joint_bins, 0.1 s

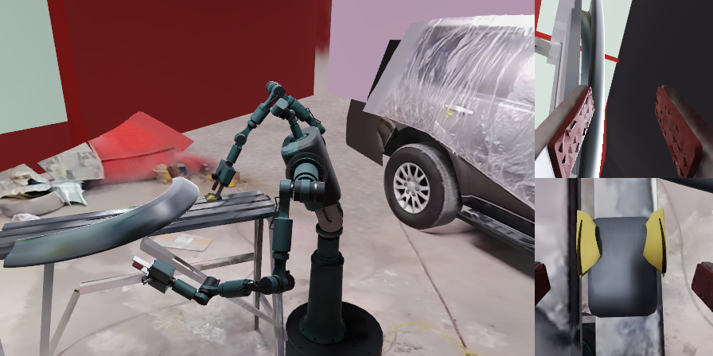R joints 66 109 104 90 13 13 -13, 602 -73 975, 43 20 -88, 42 -91 0, 82. L joints -115 -65 121 -76 -43 -53 -95, 772 479 905, 89 -9 44, -36 44 82, 34. Base. Head -4 55. Camera 143 1703 1706, 11 -93 -34, -99 -12 0

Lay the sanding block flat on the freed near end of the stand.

124 129 127 126 128 126 128 245 128 128 128 128 128 128 128 103 128 128 128 128 128
